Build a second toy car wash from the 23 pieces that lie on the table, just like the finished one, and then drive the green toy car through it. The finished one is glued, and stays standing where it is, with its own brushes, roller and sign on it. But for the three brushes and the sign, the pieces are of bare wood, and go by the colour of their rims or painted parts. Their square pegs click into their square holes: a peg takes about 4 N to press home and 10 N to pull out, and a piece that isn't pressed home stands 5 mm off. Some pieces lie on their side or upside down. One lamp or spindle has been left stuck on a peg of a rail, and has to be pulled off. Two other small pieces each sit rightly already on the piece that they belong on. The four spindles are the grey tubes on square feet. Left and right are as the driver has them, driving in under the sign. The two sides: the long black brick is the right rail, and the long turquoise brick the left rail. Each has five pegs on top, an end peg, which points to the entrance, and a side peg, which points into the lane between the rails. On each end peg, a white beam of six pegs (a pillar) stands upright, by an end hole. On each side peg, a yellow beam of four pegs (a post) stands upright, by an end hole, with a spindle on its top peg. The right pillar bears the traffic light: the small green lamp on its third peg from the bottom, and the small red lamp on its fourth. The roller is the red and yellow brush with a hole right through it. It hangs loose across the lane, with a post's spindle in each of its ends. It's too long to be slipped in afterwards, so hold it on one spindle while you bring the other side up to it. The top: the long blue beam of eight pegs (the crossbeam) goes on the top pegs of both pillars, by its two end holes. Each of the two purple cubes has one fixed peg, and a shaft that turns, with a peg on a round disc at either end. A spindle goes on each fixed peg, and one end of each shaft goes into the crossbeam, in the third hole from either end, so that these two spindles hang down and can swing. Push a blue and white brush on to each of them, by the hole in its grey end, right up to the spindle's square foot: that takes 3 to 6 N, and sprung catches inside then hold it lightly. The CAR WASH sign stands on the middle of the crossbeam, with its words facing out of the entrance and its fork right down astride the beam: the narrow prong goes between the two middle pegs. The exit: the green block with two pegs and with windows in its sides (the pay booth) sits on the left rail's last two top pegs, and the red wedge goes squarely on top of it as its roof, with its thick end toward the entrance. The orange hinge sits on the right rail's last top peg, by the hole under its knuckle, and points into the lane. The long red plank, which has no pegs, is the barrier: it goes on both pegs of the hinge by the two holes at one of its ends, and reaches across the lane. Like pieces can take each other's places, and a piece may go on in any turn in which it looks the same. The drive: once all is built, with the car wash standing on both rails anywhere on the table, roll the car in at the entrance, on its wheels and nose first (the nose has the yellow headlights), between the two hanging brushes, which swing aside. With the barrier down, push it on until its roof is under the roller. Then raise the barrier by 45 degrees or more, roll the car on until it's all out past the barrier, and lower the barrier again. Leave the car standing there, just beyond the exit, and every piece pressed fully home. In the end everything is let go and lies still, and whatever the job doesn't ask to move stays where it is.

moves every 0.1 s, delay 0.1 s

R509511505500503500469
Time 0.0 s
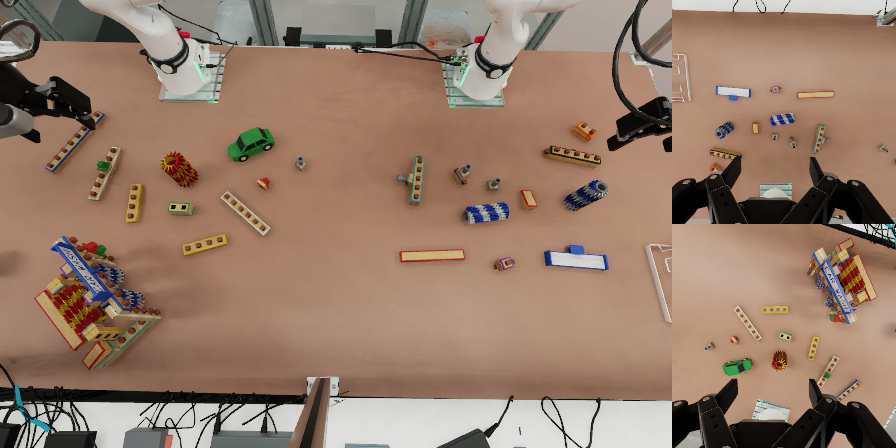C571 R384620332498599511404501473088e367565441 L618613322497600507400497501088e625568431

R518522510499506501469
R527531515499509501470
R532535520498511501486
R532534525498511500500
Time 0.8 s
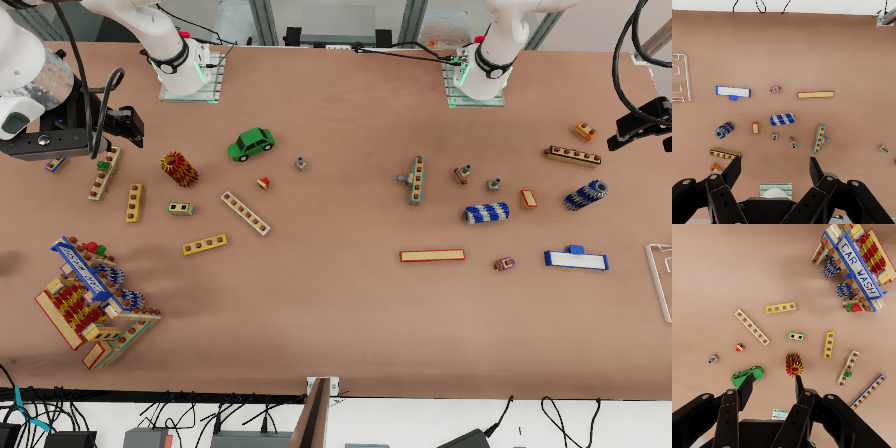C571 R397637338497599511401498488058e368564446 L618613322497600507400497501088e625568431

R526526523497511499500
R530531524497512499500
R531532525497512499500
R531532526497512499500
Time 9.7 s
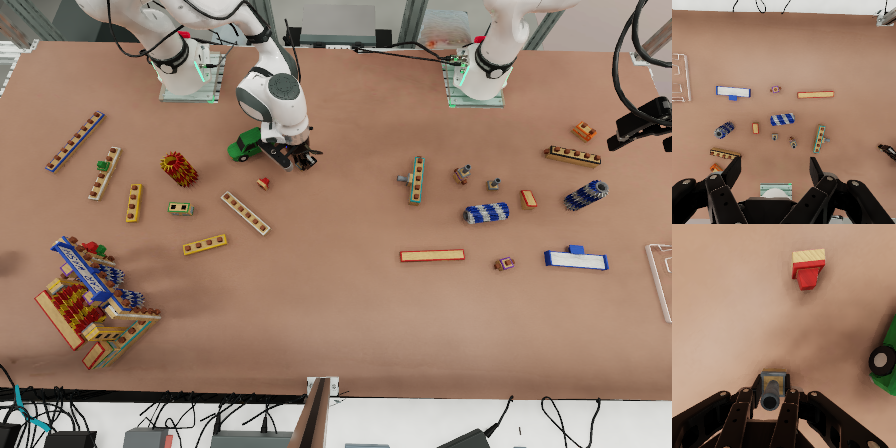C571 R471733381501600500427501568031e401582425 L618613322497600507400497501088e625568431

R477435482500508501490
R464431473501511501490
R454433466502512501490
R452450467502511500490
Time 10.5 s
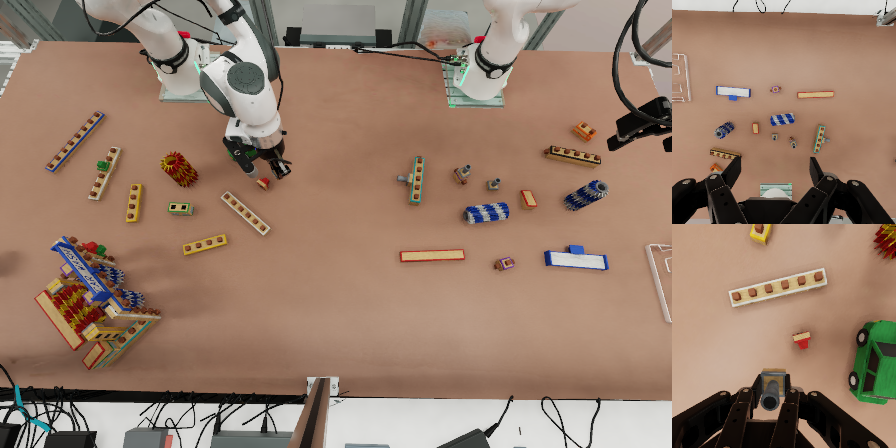C571 R454710359499600497441502581031e388573430 L618613322497600507400497501088e625568431

R470493486504504499490
R466493479503505499490
R473493484503504499490
R473493482503504498490
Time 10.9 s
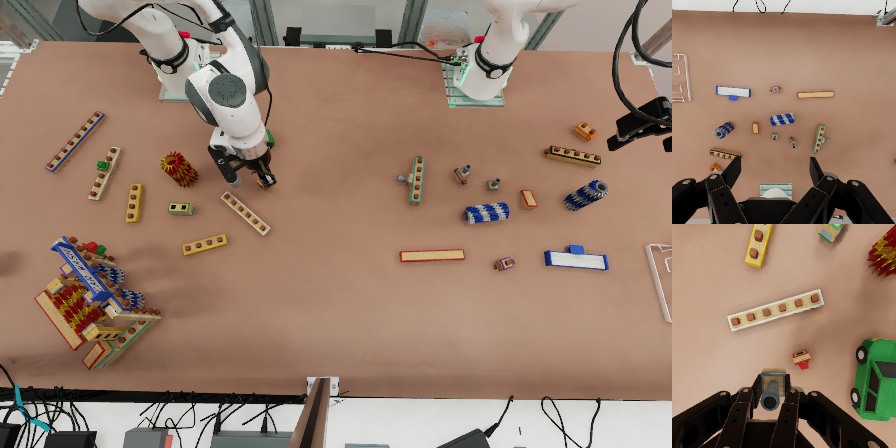C571 R446710352499600497446502584031e386573429 L618613322497600507400497501088e625568431

R474493480504505498490
R471494475504505498490
R477495481504504498490
R476497478504504498490
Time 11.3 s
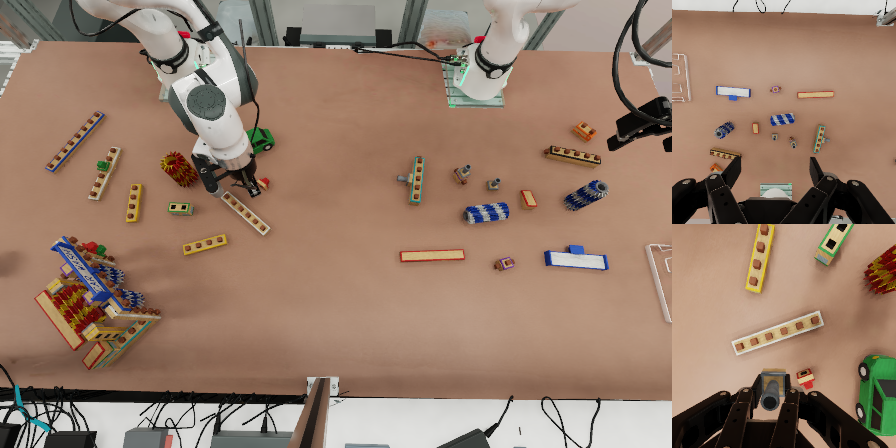C571 R436708344499600497452502588031e384574427 L618613322497600507400497501088e625568431

R476499477504504498490
R473499472504505498490
R479499479504504498490
R478502477504504498490
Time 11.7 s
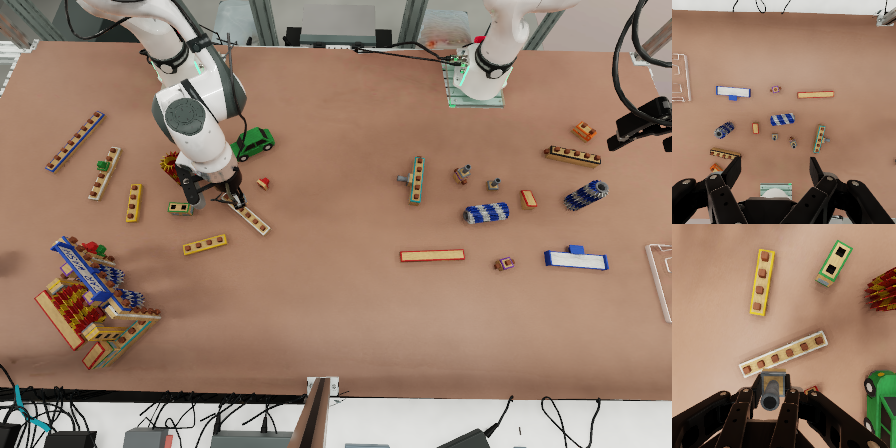C571 R429708336498600497457502590031e383575424 L618613322497600507400497501088e625568431

R478504476504505497490
R475505472504505497490
R481504479504504497490
R480510478504504497490
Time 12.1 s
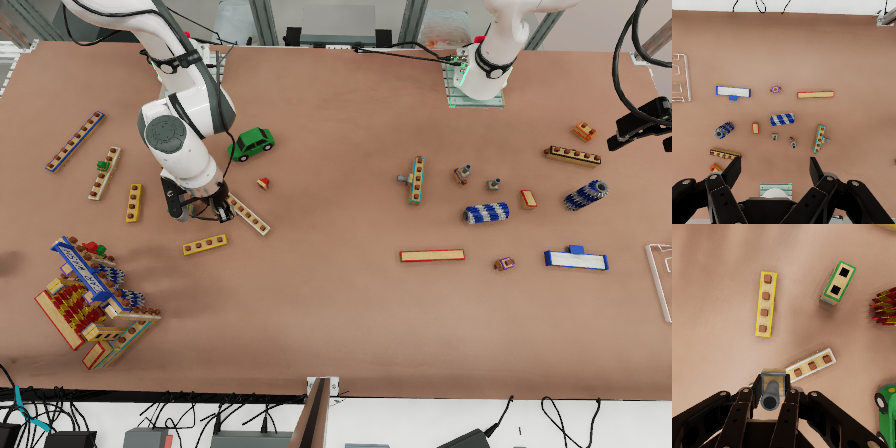C571 R421710328498600497462502593031e382577420 L618613322497600507400497501088e625568431

R481515479504504497490
R481518478504504497490
R485516482503503497490
R489516484503503497490
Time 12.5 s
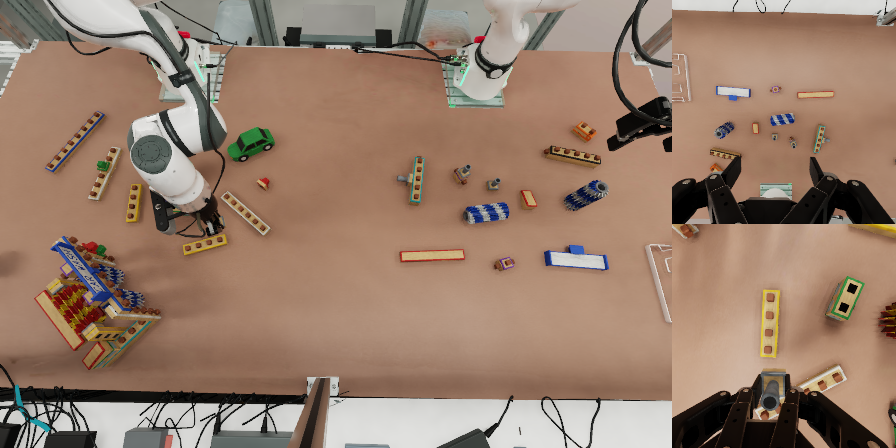C571 R415715322497600498467501595031e382580415 L618613322497600507400497501088e625568431

R493514487502503497490
R495512488502502496490
R496511490502502496490
R497508492502502496490
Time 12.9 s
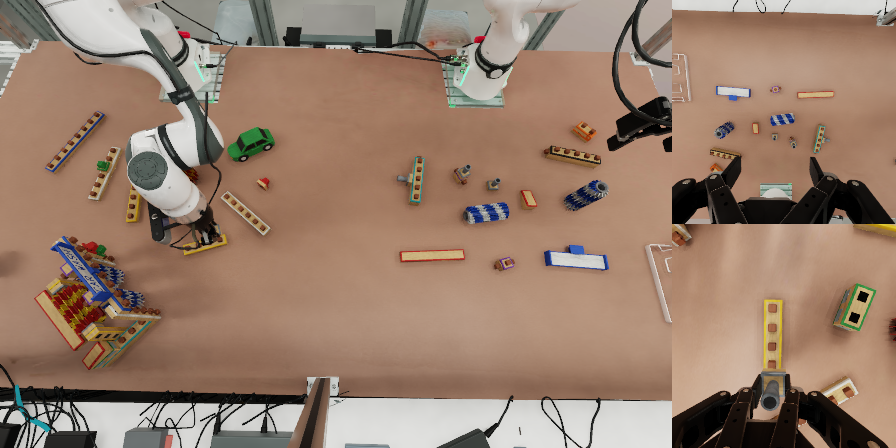C571 R412719318497600499470500595031e383584411 L618613322497600507400497501088e625568431

R499507494501501496490
R501507496501500496490
R502507498501500496490
R503508500501500496490
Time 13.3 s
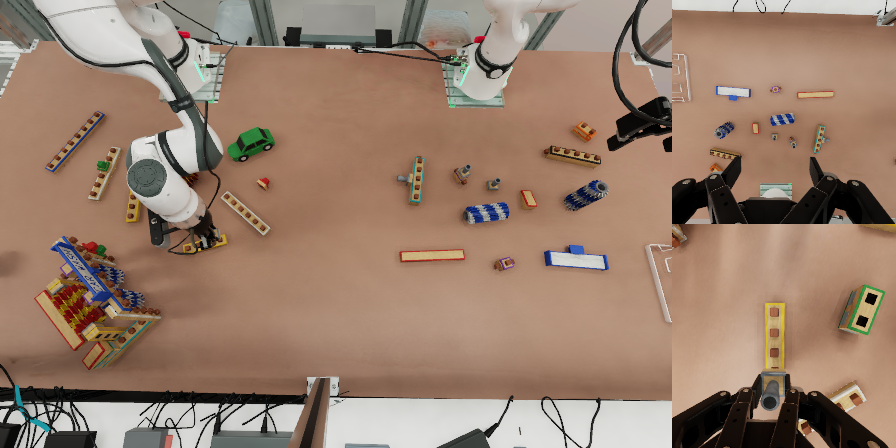C571 R411722317497600499471500596031e383585409 L618613322497600507400497501088e625568431

R503508500501500496490
R502506500501500496490
R502503500502500496490
R502501500502500496490
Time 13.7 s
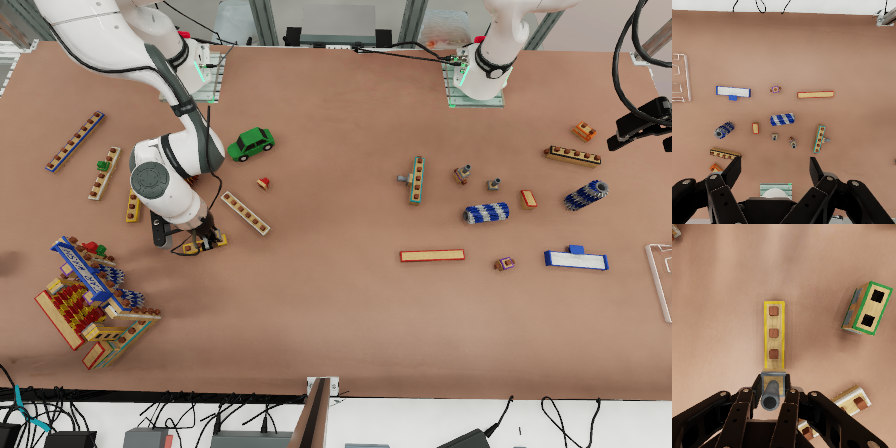C571 R411724317497600499472500596031e383586408 L618613322497600507400497501088e625568431

R502499499501500496490
R502498499501499496490
R502498500501499496490
R501498500501499497490
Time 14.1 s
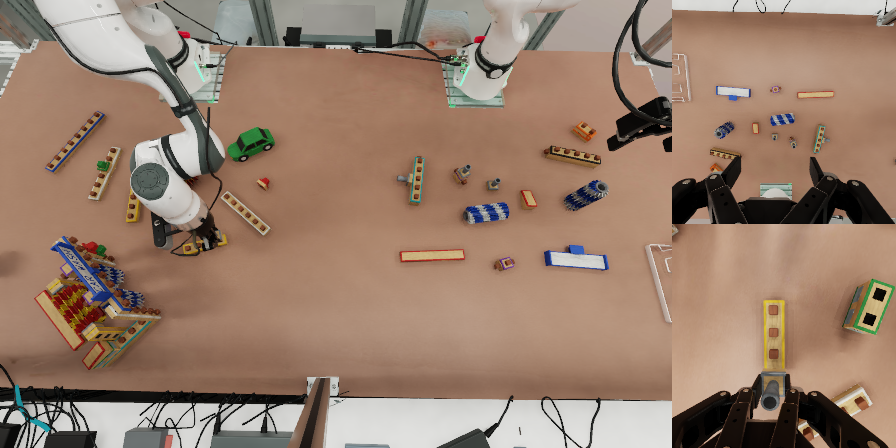C571 R411724317499600499472500596031e383587408 L618613322497600507400497501088e625568431

R501498500
R502499501
R503499502
R503499502
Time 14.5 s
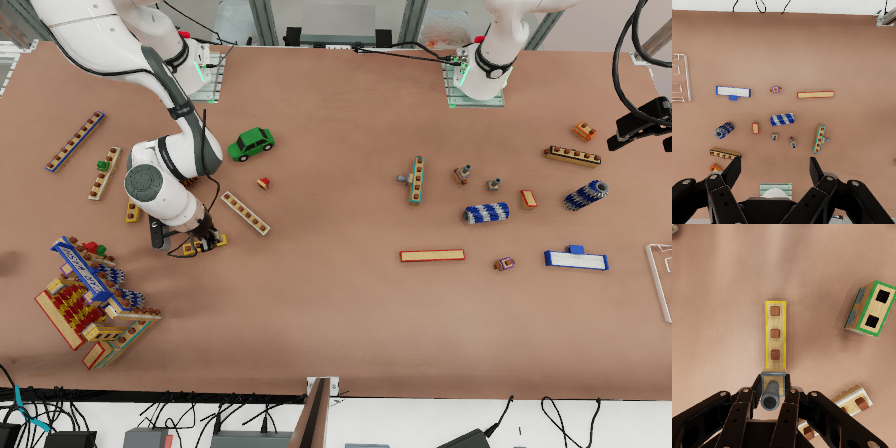C571 R411724316501600500471501596031e382587408 L618613322497600507400497501088e625568431

R501499502
hold
hold
hold
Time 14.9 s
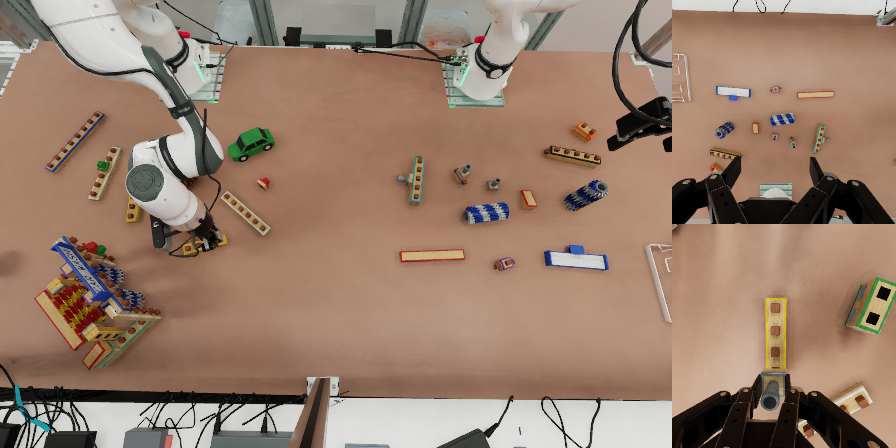C571 R411724317501600500471500596031e382587408 L618613322497600507400497501088e625568431

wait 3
R499502500
R498505499
R498506499
R498508498
R499508498
R500508498
R500507498
R501506497
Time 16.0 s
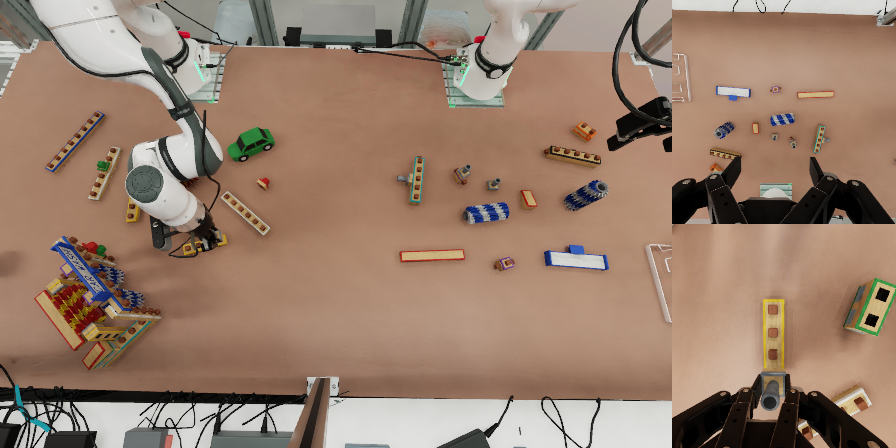C571 R411725317501600501471500596031e382587407 L618613322497600507400497501088e625568431

R501506497
R501506497
R501506497
R502505496
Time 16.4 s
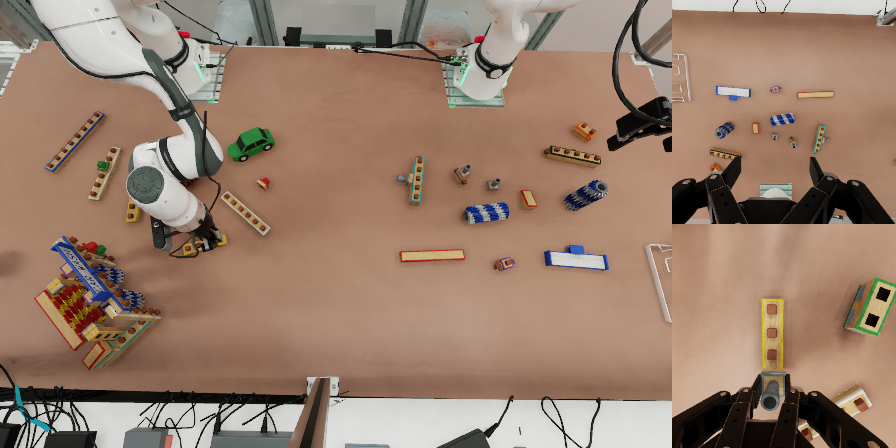C571 R411726317500600501471499596031e382588407 L618613322497600507400497501088e625568431

R502503496
R502502497
R502501498
R501501499
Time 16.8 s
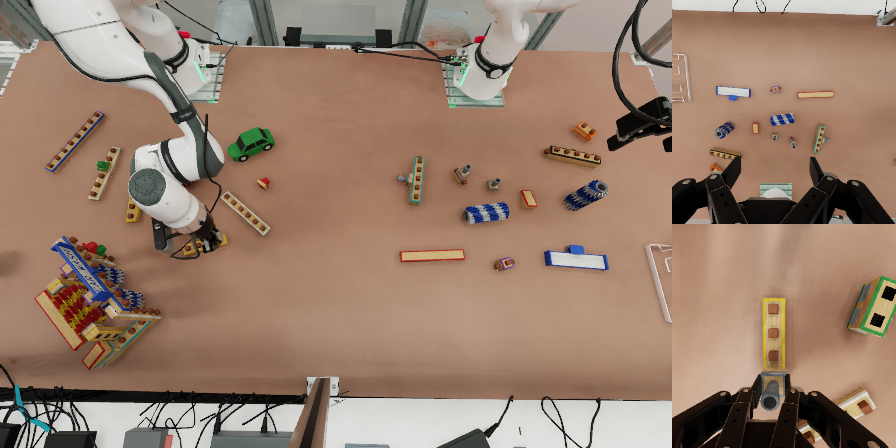C571 R411727317500600500471500596031e383588406 L618613322497600507400497501088e625568431

R501501499
R501502500
hold
R501502501
